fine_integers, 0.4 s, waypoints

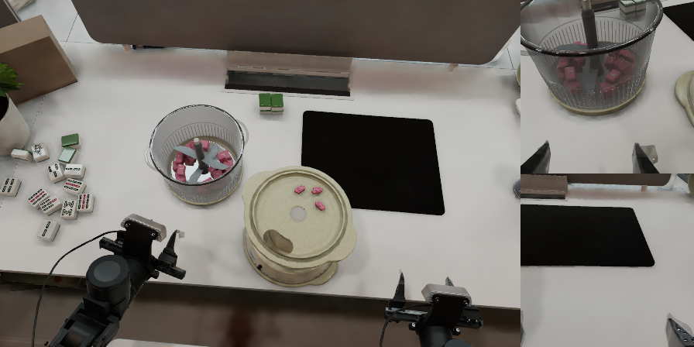R 238 -311 117, 96 -5 -27, -3 -100 5, 88. L 286 229 150, 87 -21 -44, -27 -96 -7, 51. Camera 62 18 901, 44 3 -90, 8 -100 1
23794,-31051,11728,24571,86,18543,8780,28599,22905,15016,25632,-4135,16196,5061

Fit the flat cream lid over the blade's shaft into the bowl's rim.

23794,-31051,11729,24571,85,18544,8780,31577,17507,17386,25186,-5952,14517,3391
